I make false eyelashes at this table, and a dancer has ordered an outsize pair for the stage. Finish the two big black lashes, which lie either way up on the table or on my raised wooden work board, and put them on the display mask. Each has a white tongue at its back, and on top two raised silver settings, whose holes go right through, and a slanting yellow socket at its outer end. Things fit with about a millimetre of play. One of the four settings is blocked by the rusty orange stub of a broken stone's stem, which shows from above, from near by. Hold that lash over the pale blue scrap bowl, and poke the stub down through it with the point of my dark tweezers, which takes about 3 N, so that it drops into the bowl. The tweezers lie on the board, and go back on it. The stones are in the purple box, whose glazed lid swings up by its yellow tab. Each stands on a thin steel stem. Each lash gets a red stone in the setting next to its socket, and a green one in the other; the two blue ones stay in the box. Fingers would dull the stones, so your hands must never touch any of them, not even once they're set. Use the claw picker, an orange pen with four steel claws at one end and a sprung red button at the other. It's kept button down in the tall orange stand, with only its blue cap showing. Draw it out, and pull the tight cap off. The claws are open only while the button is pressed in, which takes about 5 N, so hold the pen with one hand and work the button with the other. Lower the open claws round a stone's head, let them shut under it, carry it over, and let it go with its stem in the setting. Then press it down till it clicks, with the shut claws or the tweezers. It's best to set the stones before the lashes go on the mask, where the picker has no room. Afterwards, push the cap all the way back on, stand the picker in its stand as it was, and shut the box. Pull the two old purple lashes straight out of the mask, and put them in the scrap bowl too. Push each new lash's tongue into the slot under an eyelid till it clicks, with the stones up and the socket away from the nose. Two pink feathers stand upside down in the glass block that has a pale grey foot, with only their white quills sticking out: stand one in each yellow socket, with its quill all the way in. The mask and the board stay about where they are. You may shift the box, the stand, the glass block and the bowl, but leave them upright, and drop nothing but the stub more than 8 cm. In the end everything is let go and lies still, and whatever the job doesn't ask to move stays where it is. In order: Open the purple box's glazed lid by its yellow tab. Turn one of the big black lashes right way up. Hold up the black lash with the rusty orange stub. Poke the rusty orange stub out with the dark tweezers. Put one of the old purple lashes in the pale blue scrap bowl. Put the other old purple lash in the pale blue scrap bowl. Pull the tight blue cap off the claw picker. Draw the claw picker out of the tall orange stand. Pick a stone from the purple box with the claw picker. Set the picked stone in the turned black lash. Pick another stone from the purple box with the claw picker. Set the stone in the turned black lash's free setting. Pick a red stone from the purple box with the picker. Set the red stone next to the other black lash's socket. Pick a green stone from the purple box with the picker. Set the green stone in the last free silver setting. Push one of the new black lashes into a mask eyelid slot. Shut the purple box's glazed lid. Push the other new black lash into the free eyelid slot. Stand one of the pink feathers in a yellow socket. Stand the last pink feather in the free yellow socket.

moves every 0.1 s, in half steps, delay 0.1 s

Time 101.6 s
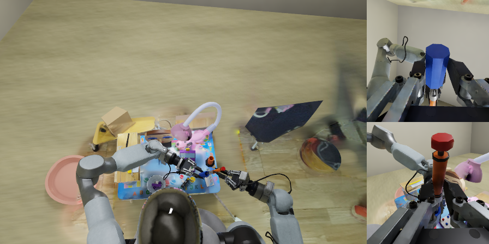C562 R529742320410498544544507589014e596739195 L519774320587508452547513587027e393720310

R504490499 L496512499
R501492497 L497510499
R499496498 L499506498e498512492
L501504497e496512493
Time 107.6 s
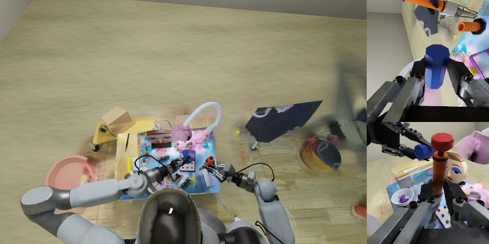C562 R516763332410514541542507590014e600748211 L499757336575542550465591475027e359708276

R436608542497492472490e516526587
R448598534499492471490e514518580
R463582527502492474490e512510568
R475562521504494480490e509506552
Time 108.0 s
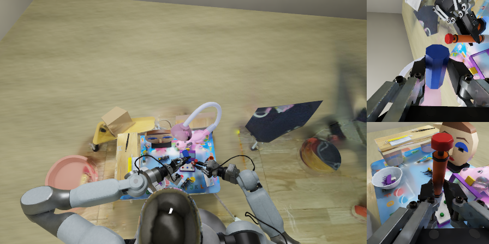C562 R505784340413533536539500592014e603753227 L499757336575542550465591475027e359708276

R487540513502498487490e506502530
R494516506e502500512
R499504503
hold
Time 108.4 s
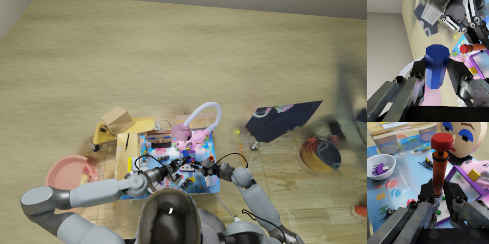C562 R502790342415540535537496593014e604754233 L499757336575542550465591475027e360709276

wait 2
L509514510e509518510
L535546529e531560532
L552576544e551596540
L542568539e545586527
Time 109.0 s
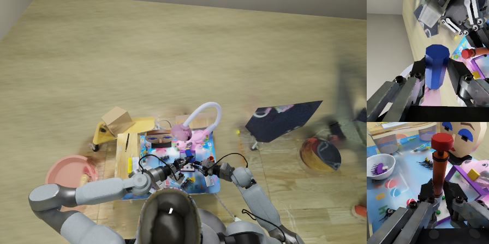C562 R502791342415540535537496593014e604754233 L505762339576542550465591476027e363714279

L516536522e521540508
L499510511
L497504503
L498504501
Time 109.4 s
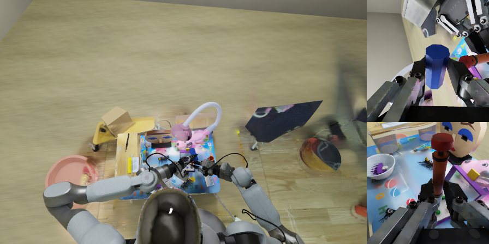C562 R502791343415540535537496593014e604754233 L509768342575542550466591475027e368724283

L498504501
L498504501
L498504501
L498504501
L498504501
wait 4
R501502502 L499510503
R499504504 L499520504
R500506506 L499526504
R499506504 L503526503
R501508502 L503524503
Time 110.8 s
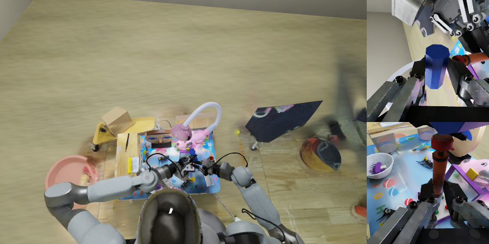C562 R502792344416540536537495593014e604754234 L508772343575542551466591475027e368725282

R499508503 L503526503
R499504504 L501528504
R497502505 L501530504
R497498503 L500522500
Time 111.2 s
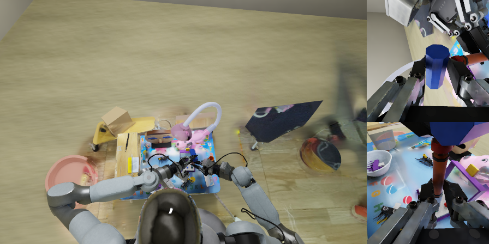C562 R503794344416541535537496593014e604754235 L509776344576541551466591476027e369727283

R496494501 L497514499
R496500501 L497516499
R496506501 L499524498
R496512501 L499528498
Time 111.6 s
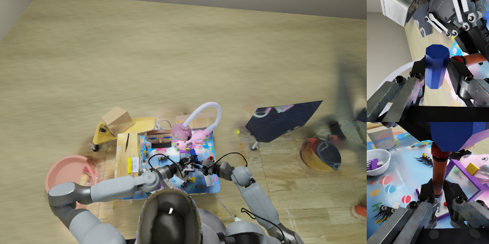C562 R503795344416541535537496593014e604755235 L509778345576541551466591476027e370728283

R496512501 L497526499
R496504501 L497520497
L499512496
R498498501 L499504496
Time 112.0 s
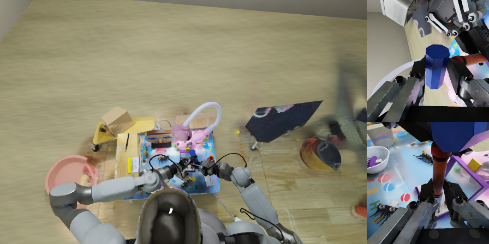C562 R503798344416540535537496593014e603755235 L509780345576541551466591477027e370729283

R497498499 L499498496
R499498498 L499490496
L501484496
L499486498
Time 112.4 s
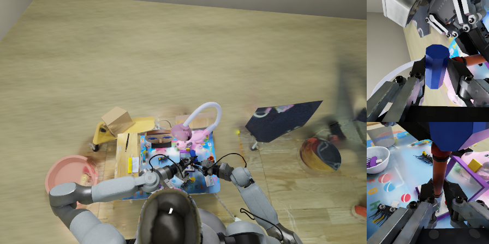C562 R503798344415540535537496593014e603756235 L509780344575542550465591476027e370728283

L500488500
R500500500 L500488500
L501484502
L501486502
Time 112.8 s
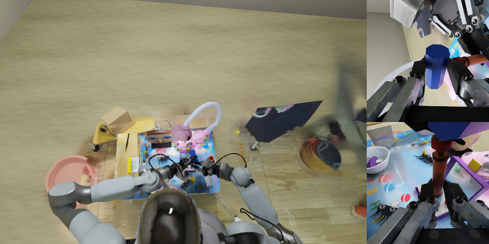C562 R503797344415540535537495593014e603756235 L509778344575543550465590475027e370727283

L499490503
L498494501
R502496499 L501494502
R502492499 L501492502
R500492500 L501492502
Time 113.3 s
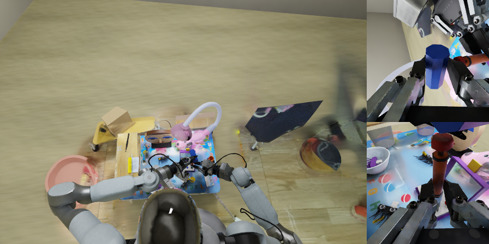C562 R503797344415540536537496593014e603756235 L509777344575543550465590475027e370727283

R500496500 L500494500
L500494500
L500494500
L501496502
L501496502
L501496502
L501496502
L501496502
L501496502
L501496502
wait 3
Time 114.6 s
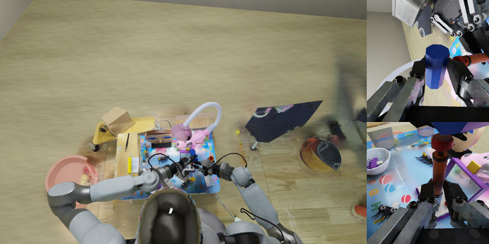C562 R503796344415540535537496593014e603755235 L509777344575543551465591475027e369727283

R500492500 L502490499
R499486498 L502484499
R499474498 L502472499
R499468498 L500466500
R496472493 L496470493
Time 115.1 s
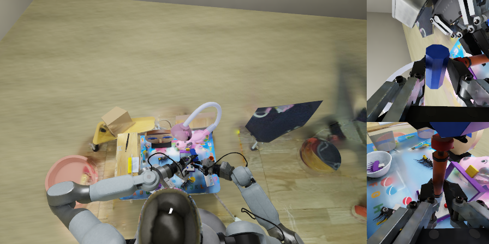C562 R503793344415540536537496593014e604755234 L509773344575543550465590475027e369726283

R491482484 L491482486502502499490
R485490473 L485490473500506500490
R482490466 L482490466500508500490
R474496452 L475496449500510500490
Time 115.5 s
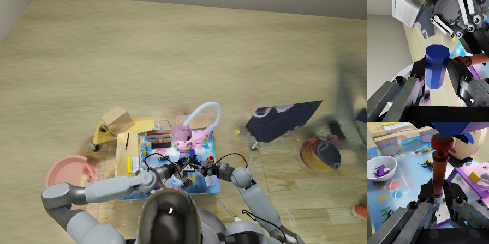C562 R501789341415540536537496593014e605753232 L507769341576542549465591476027e366723280

R466500440 L471500436500512500490
R472500452 L477504451498510501490
R471500451 L479502450497510499490
R472502448 L474502445499510498490
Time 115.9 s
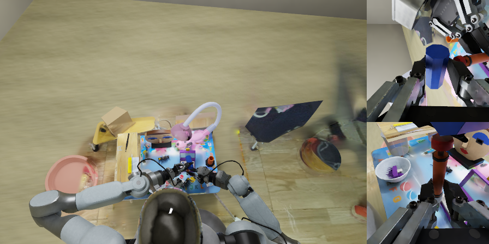C562 R496788331416540536537495593014e604752226 L502768331580542543463591479027e360718272

R471500451 L476506451500508500490
R477504461 L484510459500508500490
R481510466 L486512465498508501490
R485510473 L487512475
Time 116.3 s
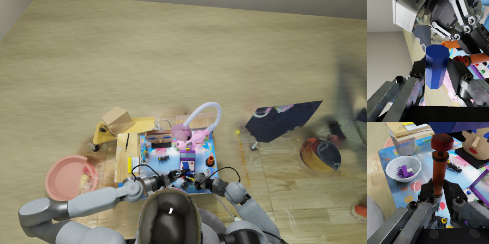C562 R491789323416540536537495593014e604750220 L498769322583542538462591482027e356714264

R487510481 L492512482
R491514486 L494516481500504500490
R491514486 L492518484
R496514493 L494518494
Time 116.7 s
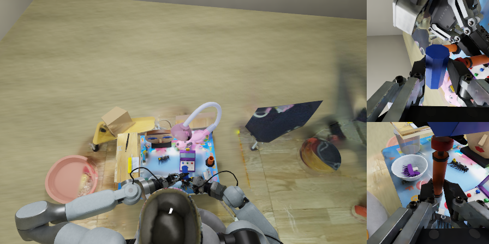C562 R489791320415540535537495593014e603750218 L496771319584542536462591483027e355713262

R497514497 L495518497
R499516498 L497516499
R499514498 L500514500
R500514500 L500514500
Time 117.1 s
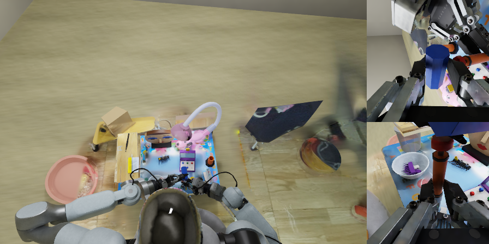C562 R489793319415540535537495593014e603750217 L496774318583542536462591483027e355713261

R500514500 L500516500
R500510500 L499514498
R497506499 L499508498
L497504499
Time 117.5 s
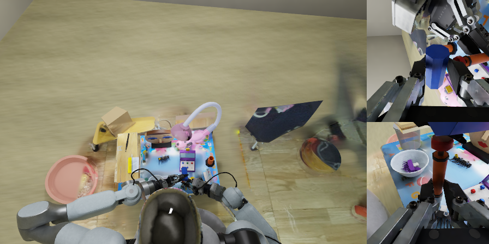C562 R489795319415540535537495593014e602750217 L496775318584542535462591483027e355714262

L497504499
L499504498
L497504499
L497504499
L499504498
L499504498
L497504499
L497504499
L499504498
L499504498
L497504499
R500502500 L497508499
R501506502 L499512498
R503508501 L499514498
R502508499 L499512498
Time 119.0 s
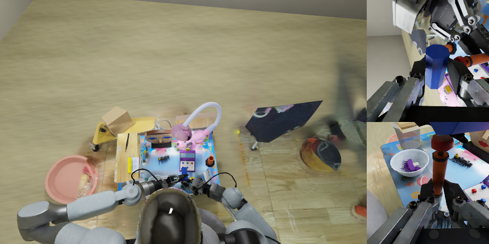C562 R489796319415540536537495593014e602751217 L496776318584542536462591483027e355714262

R499508498 L498512501
R499508498 L500514500
R500504500 L499510498
L499506498
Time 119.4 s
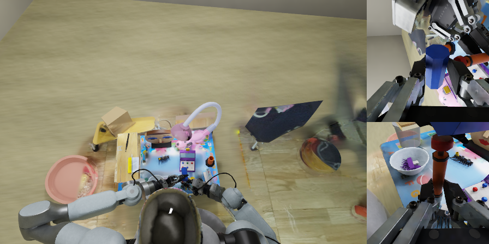C562 R489797319415540535537496593014e602751217 L496778318584542536462591483027e356715262

L499504498
L499504498
L499504498
L499504498
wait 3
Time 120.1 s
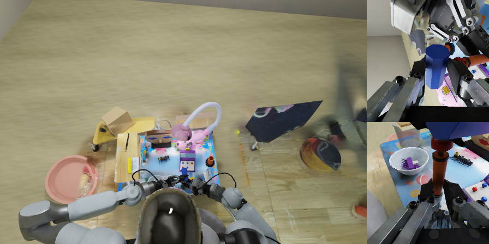C562 R489798319415540536537495593014e602751217 L496778318583542535462591482027e356715262

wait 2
L498504501
L498508501
L500508500
L500508500
R498498501 L498508501
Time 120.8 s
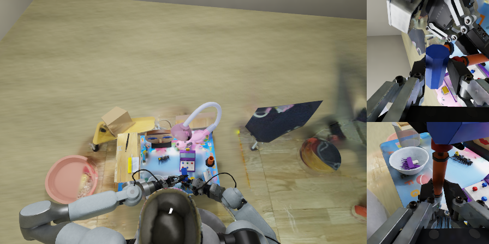C562 R489798319415540536537496593014e602751217 L496779318584542536462591483027e356716262

L497510499
R498496501 L497510499
R498496501 L497512499
R498494501 L497514499
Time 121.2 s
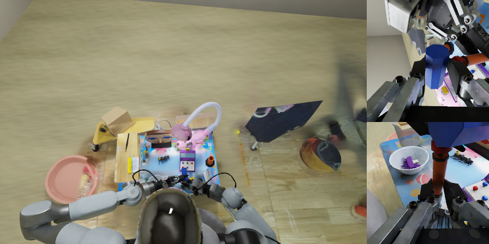C562 R489798319416540535537496593014e602751217 L496780319584541536462591483027e356716262

R498494501 L497512499
R496494501 L497510499
R496494501 L497508499
R499492503 L497508499
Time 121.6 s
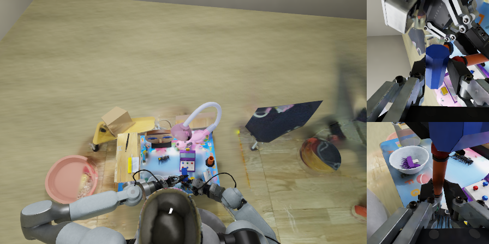C562 R489798319416541535537496593014e602751217 L496781319584541536462591483027e356716263

R499492503 L497504499
R499492503 L497504499
R499492503 L497504499
R499492503 L497502499
R499492503 L497502499
R499494503
R499496503
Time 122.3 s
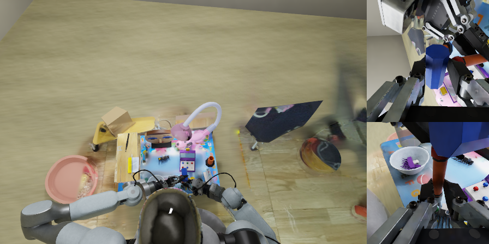C562 R489798319416540535537496593014e602751217 L496781318584542536462591483027e356717263

R499496503
R499496503
R499496503
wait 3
R503496501 L500504500
R503496503 L503504501
R503494503 L503502501
R503492501 L500502500
R500490500 L500498500
R500488500 L499496498
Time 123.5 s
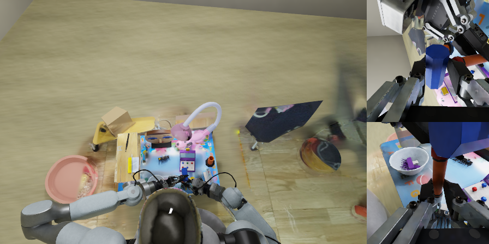C562 R489797319416540535537496593014e602751218 L496780319584541536462591483027e356716263

R500488500 L497496499
R500488500 L497496499
R500490500 L499496498
R500490500 L499496498
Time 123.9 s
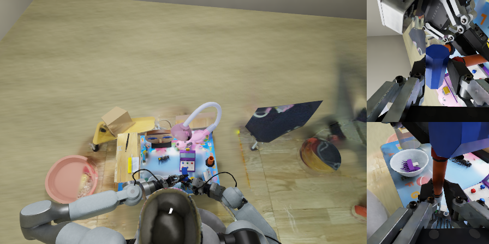C562 R489795319416540535537496593014e602750218 L496779319584541536462591483027e356716263

R500494500 L499488498
L499480498
R502502499 L499474498
R502506499 L502468499
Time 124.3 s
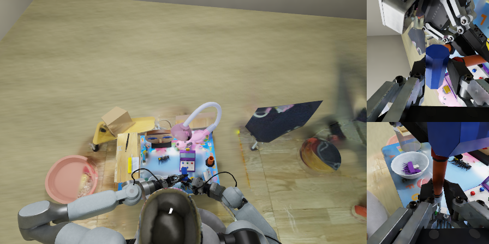C562 R489794320415539535537495593014e602750218 L495777318583543535461590482027e356715262

R503514497 L504480499
R504522492 L506494498
R504524492 L506500498
R504524492 L504502501
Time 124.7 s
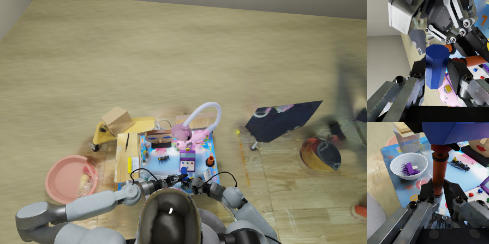C562 R489794320415539536537494593014e602750218 L495775318583543535461590482027e355714261

R504522494 L505500503
R504522492 L505500503
R502518493 L505496503
R502516493 L505494503
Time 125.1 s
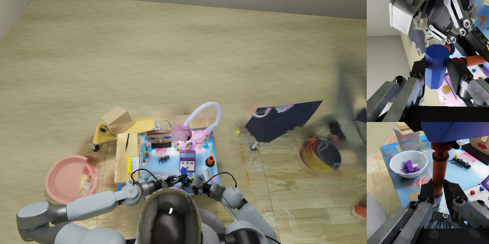C562 R489795320415539536537495593014e602751217 L495777318583543535461590482027e355714261

R503510495 L505488503
R503504495 L503482503
R503508495 L505488503
R504514494 L505494503
R504520492 L505500503
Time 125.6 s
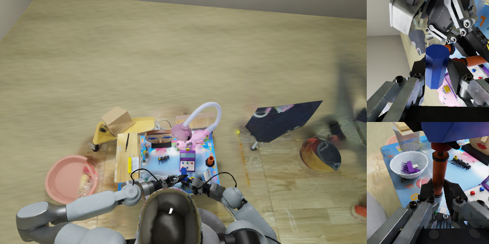C562 R489795320415539536537495593014e602751217 L495776318583543535461590482027e355714261

R504524492 L505502503
R504520492 L505500503
R504516492 L505496503
R504514492 L505494503
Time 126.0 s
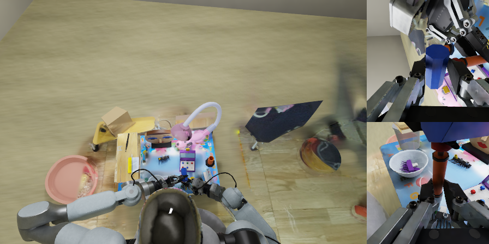C562 R489796320415539536537495593014e602751217 L495777318583543535461590482027e355714262

R504514492 L505494503
R503504495 L503484503
R501494496 L501474504
R499480490 L499462496
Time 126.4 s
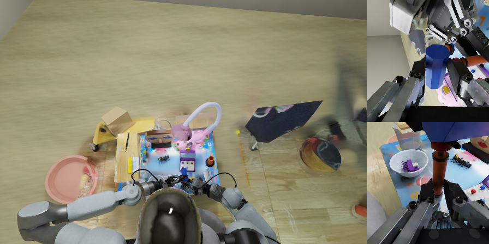C562 R489795320415539536537495593014e602750217 L495777318583543535461590481027e355714261

R496474482 L498456488
R498486486 L501468489
R500500494 L503482497
R503510497 L503490501
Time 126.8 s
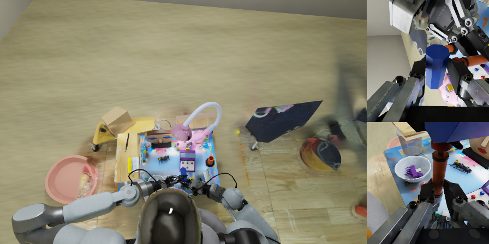C562 R488790318415539536537495593014e603749216 L495772316583543535461590482028e354712259

R503510497 L503490501
R503510497 L503492501
R503510497 L503492501
R503508497 L503492501
R501506497 L503492501
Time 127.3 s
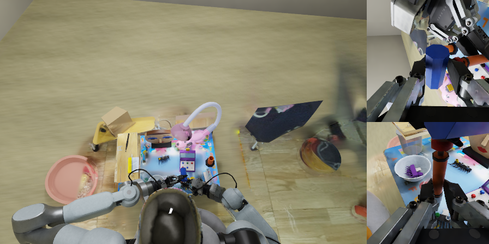C562 R488791318415539536537495593014e603749216 L495772316583543535461590482028e354712259

R501504497 L503492501
R501504497 L502492499
R501504497 L502494499
R501504497
